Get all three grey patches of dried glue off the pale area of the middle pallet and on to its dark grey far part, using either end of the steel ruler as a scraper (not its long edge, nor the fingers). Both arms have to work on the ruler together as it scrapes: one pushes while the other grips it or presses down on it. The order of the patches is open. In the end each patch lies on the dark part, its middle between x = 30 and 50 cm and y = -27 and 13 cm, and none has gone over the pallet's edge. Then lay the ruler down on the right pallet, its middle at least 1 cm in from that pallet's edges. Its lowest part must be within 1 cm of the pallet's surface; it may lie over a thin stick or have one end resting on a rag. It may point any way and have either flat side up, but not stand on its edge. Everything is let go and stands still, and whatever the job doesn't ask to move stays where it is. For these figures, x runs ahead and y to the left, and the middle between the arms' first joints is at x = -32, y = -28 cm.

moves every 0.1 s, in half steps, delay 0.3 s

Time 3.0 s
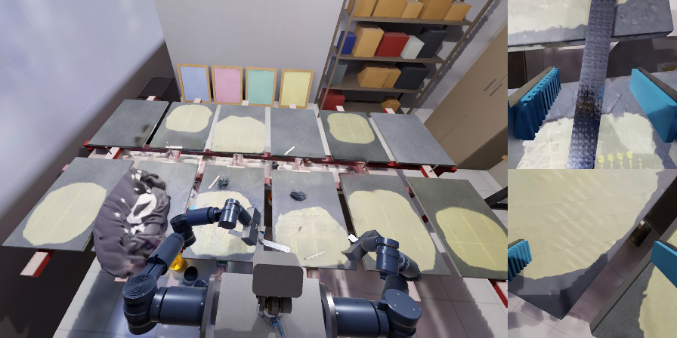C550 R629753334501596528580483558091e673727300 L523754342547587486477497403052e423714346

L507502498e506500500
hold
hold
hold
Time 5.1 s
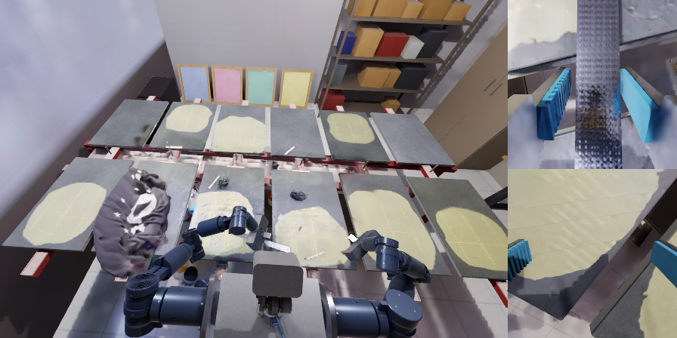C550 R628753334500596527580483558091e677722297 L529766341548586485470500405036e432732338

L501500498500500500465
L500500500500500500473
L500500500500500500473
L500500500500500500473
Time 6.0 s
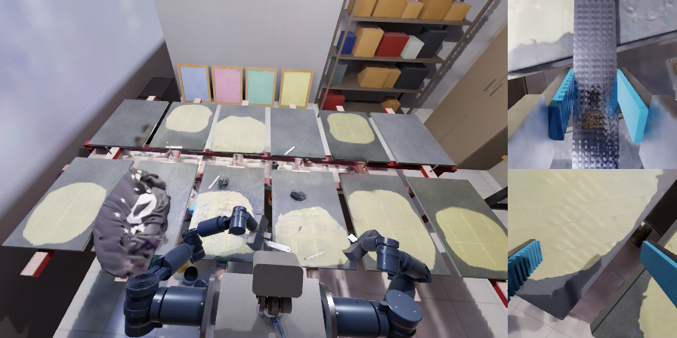C550 R628752334499596528579483559072e677721298 L529766341548587485469500405028e433732337

R484480507506494508500 L501486498
R486484504503496505500 L500490500
R467464514509488511476 L489464528499486492490e502512491
R448440524517480520476 L479436555496472483490e488514492
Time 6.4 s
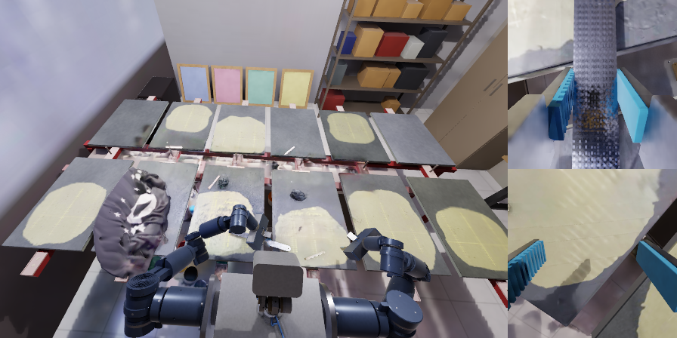C550 R623747336492594533577485562070e677720299 L529763341548587485469501405028e436734335

R442434524519480521470 L475432563494468482490
R442434524519480521475e474506530 L472432563497468482490
R442432524517480523470e468512534 L474430564500470482490
R442434521517480523475 L474430564502470483490
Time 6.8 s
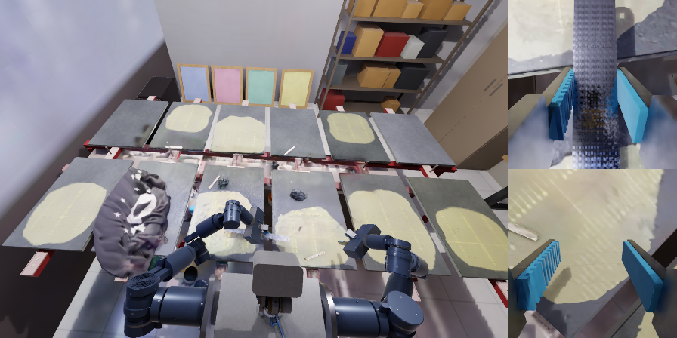C550 R615738339479589540572487568039e676719302 L526753349557582490483501402028e435735335

R467462511511488512494 L486460535501482490490
R493492502 L498492509
hold
hold
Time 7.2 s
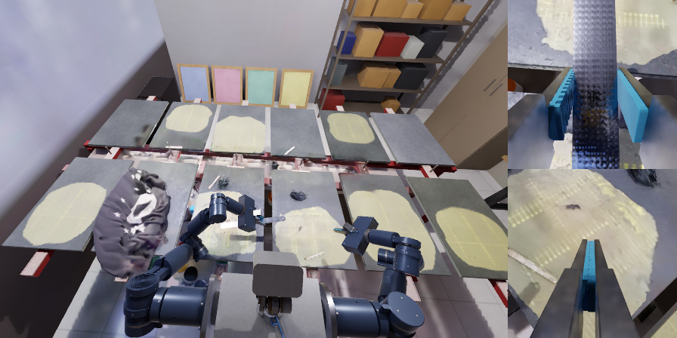C550 R603724344459578546563488577000e671720307 L520738363567574505505501400028e430734336

hold
L497502500499500502490e497496503
L490504499496496505490e492492506
L479506500493490508490e481490510
L469512502492486509490e473484513
L459516502491482513490e464480517
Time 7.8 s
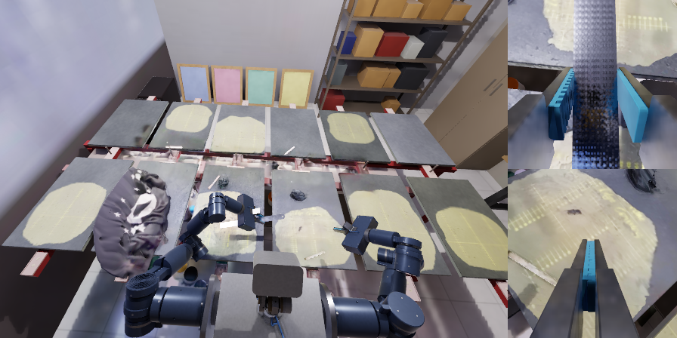C550 R603724344459578546563488577000e671720307 L519739363566575504507499400028e428733337

L449518501488478516490e459472520
L441518502487474518490e451466521
L432520502486470520490e446462520
L425522504485466521490e445460518
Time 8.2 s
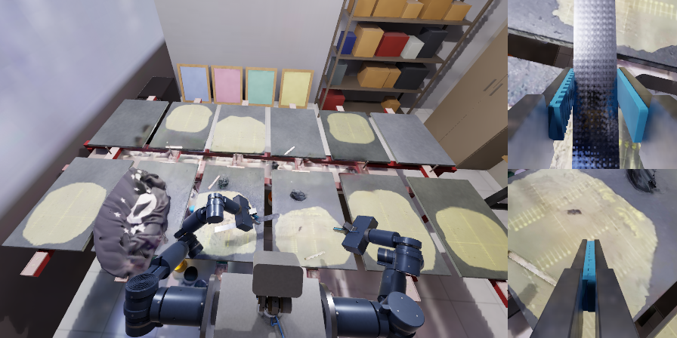C550 R603724344459578546563488577000e671720307 L511742362558581507522493403028e421728340

L417522505486464522490e443456514
L411520502487460521490e440454512
L407518501487458521490e438452507
L405518500489458522490e444450504
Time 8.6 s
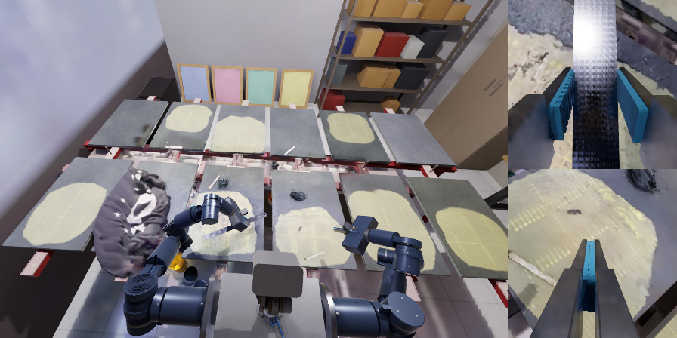C550 R603724344459578546563488577000e671720307 L497746363545589509544487411028e411721344

L405514500490456521490e446452501
L409510498492458519490e449454498
L415508495493460518490e453456496
L421506493495462515490e458462493
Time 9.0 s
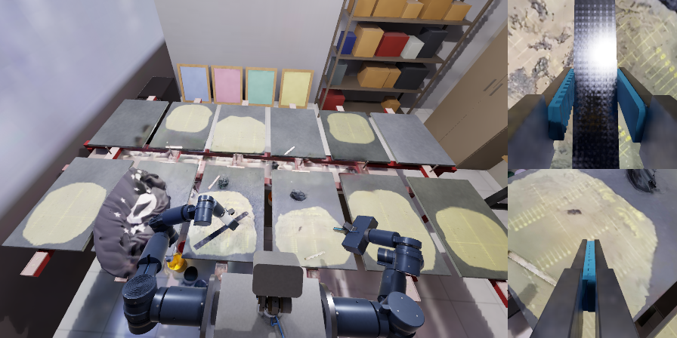C550 R603724344459578546563488577000e671720307 L477751363526596512573488432028e398711345

L431504494497468513490e464468493
L446502496498474511490e474472493
L460500497499480507490e481480494
L476500498499490504490e487490497
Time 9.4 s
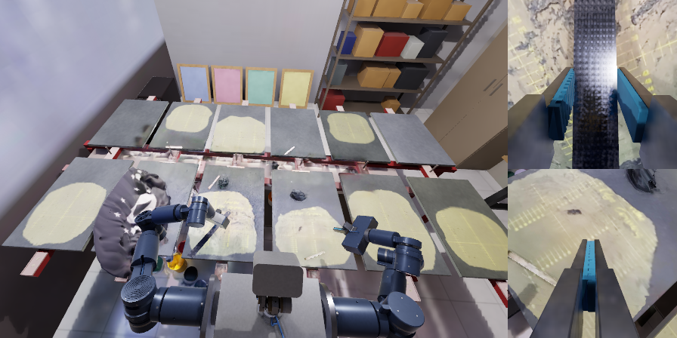C550 R603724344459578546563488577000e671720307 L457753361509599512592496461028e388702344

L491500498e496496499
hold
hold
hold
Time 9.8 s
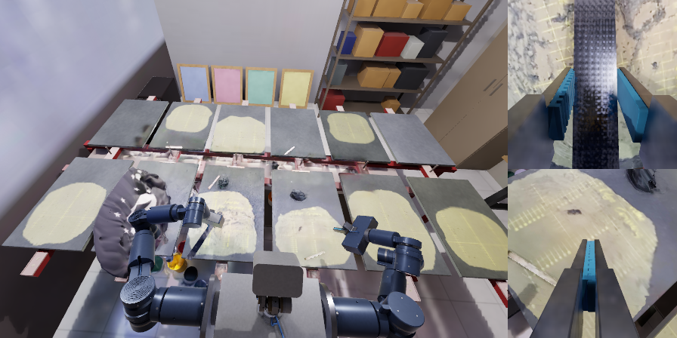C550 R603724344459578546563488577000e671720307 L451753360504599512595500469028e385699343

hold
R493500505499500502500e497500503
R472498518496500507500e488504511
R443496533493500515500e475506520
R417496547490500521500e461510530
R396500563489502525500e447514537
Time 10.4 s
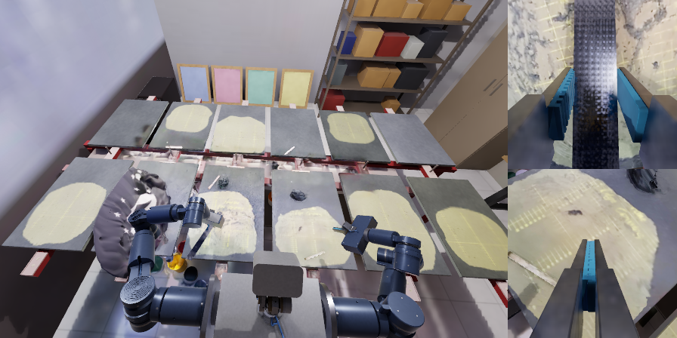C550 R600724346457578545563490577000e668721309 L451753360504599512595500469028e385699343

R375508575488502526500e436514540
R357516583486504525500e424514543
R344528590489504522500e411512545
R334540589494504519500e402514540
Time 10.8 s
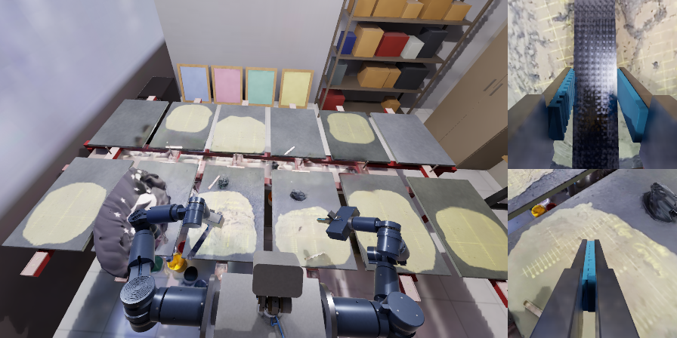C550 R582723358445573541564505577000e660722315 L451753360504599512595500469028e385699343

R325550581498506514500e393514532
R320558572505504510500e386510526
R318560555513500506500e383510516
R320558538519496503500e383508507
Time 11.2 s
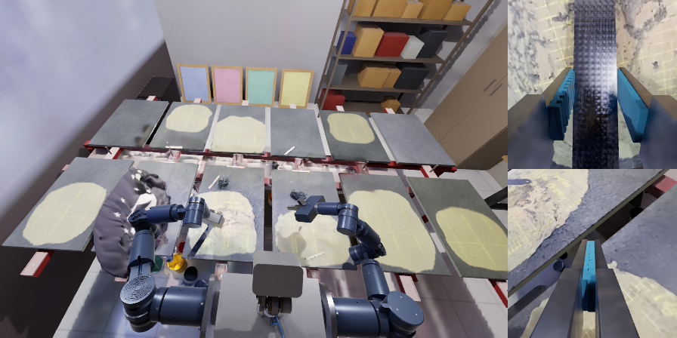C550 R547730377436566538565521573000e641725323 L451753360504599512595500469028e385699343

R323550519523492501500e382504499
R328540497528488501500e387500490
R338528480533484499500e395498484
R350518466533482499500e405494479
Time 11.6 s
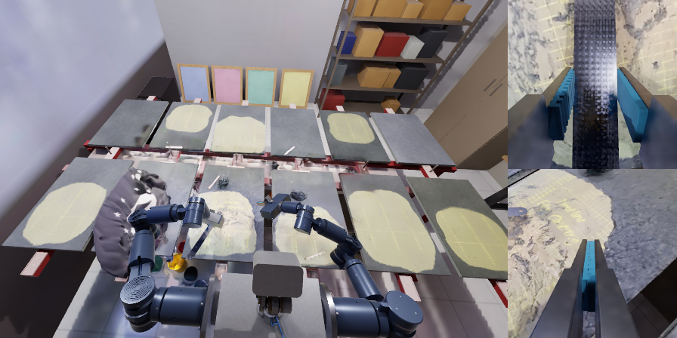C550 R508743389433559545564515576000e616727327 L451753360504599512595500469028e385699343

R366508456530480499500e416494475
R386500452527480499500e429494476
R409496453523482501500e445494479
R435496462518486500500e462496483
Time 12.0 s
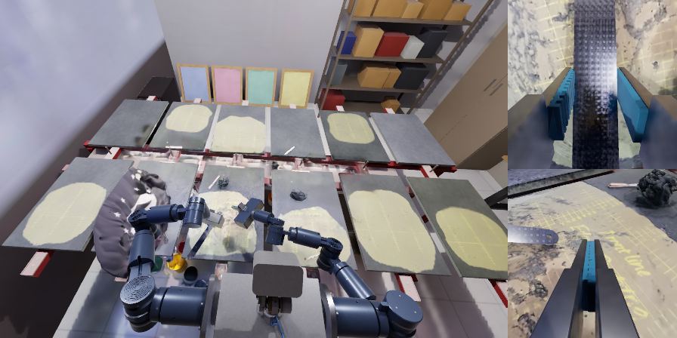C550 R474750385428549549554496584000e595727324 L451753360504599512595500469028e385699343

R464498477510492501500e478496489
R487498491e493498496
hold
hold
